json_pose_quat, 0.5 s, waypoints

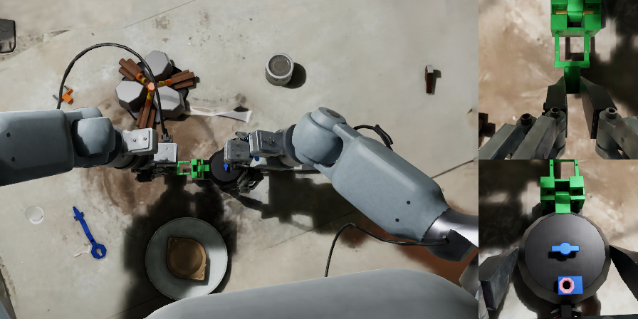R 345 17 32, 6 57 -82, 100 -10 1, 82. L 360 135 38, -4 -36 -93, -100 10 1, 14. Camera 117 19 1204, 20 -3 -98, -14 -99 0
{"right": {"position": [0.345, 0.017, 0.032], "rotation": [0.201, -0.706, -0.640, -0.226], "gripper": 0.082}, "left": {"position": [0.360, 0.135, 0.038], "rotation": [0.138, 0.661, -0.728, 0.120], "gripper": 0.014}}

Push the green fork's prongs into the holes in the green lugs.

{"right": {"gripper": 0.041}, "left": {"position": [0.358, 0.137, 0.040], "rotation": [0.143, 0.658, -0.729, 0.123], "gripper": 0.000}}
